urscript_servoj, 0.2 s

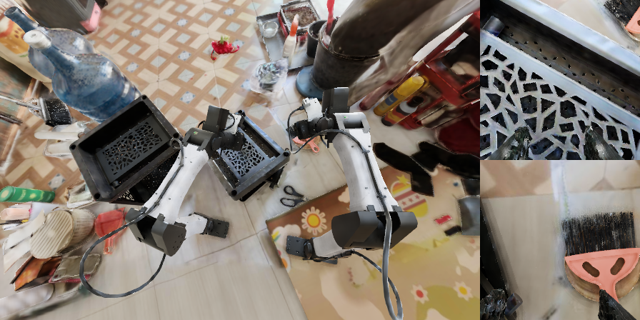R joints 9 108 101 -53 -10 -18, 460 -119 203, 46 26 -85, 50 -87 0, 66. L joints -9 86 77 -49 15 -4, 366 127 199, 45 -34 -83, -23 -94 26, 39. Camera 89 16 777, 31 15 -94, 19 -98 -10
servoj([0.1648, 1.8825, 1.7664, -0.9232, -0.1831, -0.3118]) # right
rq_move(76) # right
servoj([-0.1514, 1.5057, 1.3397, -0.8571, 0.2679, -0.0678]) # left
rq_move(149) # left

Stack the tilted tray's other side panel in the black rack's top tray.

rq_move(75) # right
servoj([-0.1745, 1.5053, 1.2537, -0.6901, 0.2332, -0.0306]) # left
rq_move(148) # left
